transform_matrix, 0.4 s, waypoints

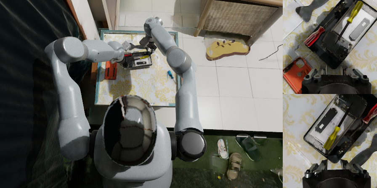R 658 -74 37, 5 2 -100, 66 75 5, 34. L 540 93 38, 13 -10 -99, -66 -75 -1, 35. Camera -40 -26 1278, 30 0 -95, 2 -100 1
right matrix: -0.749 0.661 0.047 0.658 0.663 0.749 0.022 -0.074 -0.021 0.047 -0.999 0.037; gripper: 0.034
left matrix: 0.743 -0.657 0.127 0.540 -0.649 -0.754 -0.101 0.093 0.162 -0.008 -0.987 0.038; gripper: 0.035

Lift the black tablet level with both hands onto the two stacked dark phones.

right matrix: -0.763 0.646 0.028 0.650 0.646 0.761 0.058 -0.051 0.016 0.062 -0.998 0.029; gripper: 0.021
left matrix: 0.737 -0.660 0.148 0.549 -0.647 -0.751 -0.128 0.079 0.196 -0.002 -0.981 0.038; gripper: 0.021
